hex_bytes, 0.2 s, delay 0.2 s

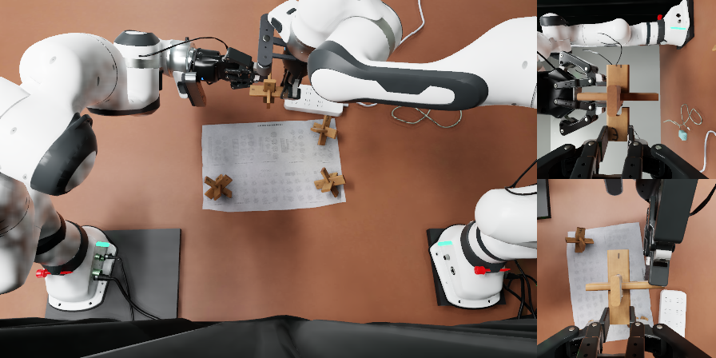R 48 774 489, -19 98 2, 5 -1 100, 27. L 1 784 539, 98 -2 -17, 2 100 1, 27. Camera 1102, 1 94 33, 100 -1 0

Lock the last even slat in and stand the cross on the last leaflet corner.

800831819800800800FE7800800800800800800FF1
